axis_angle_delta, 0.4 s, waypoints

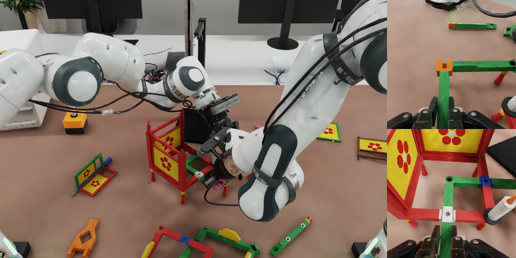R 249 -51 80, 44 42 -79, 74 -67 6, 16. L 390 -149 80, -54 -49 -68, -68 74 0, 16. Camera -502 0 817, 81 -1 -59, 0 -100 1

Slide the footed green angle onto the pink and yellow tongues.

right position: 0.0 0.4 0.1; rotation: 0.99 0.03 -0.16 0.5; gripper: 0.0
left position: 0.8 -0.3 0.2; rotation: 0.21 -0.95 0.24 1.6; gripper: 0.0
